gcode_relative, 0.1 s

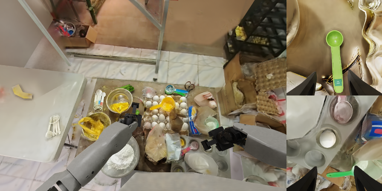R 271 -319 154, -1 -2 -100, 94 34 -2, 53. L 429 122 52, 39 -7 -92, -18 -98 -1, 46. Base. Head 0 64. Camera 161 62 952, 43 0 -90, 0 -100 0

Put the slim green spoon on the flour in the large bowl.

T1 G91 G1 X0.0 Y0.0 Z0.0 A0.0 B0.0 C0.0 S54.4
T2 G91 G1 X-0.1 Y-0.9 Z0.1
